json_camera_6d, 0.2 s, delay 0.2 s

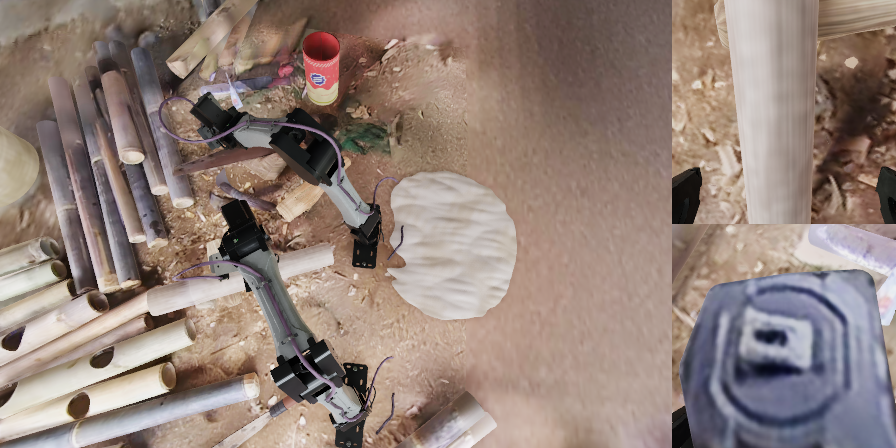R -355 -300 953, -45 -36 82, 78 -61 16, 75. L -207 103 788, -26 32 91, -28 -93 25, 89. Camera 940, 0 -26 -96
{"right": {"position": [-0.355, -0.300, 0.953], "rotation": [-0.442, -0.707, -0.552, 0.776, -0.610, 0.159], "gripper": 0.075}, "left": {"position": [-0.207, 0.103, 0.788], "rotation": [-0.925, 0.193, -0.327, -0.280, -0.928, 0.245], "gripper": 0.089}}

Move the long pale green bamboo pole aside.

{"right": {"position": [-0.358, -0.300, 0.962], "rotation": [-0.441, -0.707, -0.554, 0.776, -0.610, 0.160], "gripper": 0.037}, "left": {"position": [-0.211, 0.111, 0.803], "rotation": [-0.923, 0.186, -0.337, -0.280, -0.925, 0.256], "gripper": 0.090}}
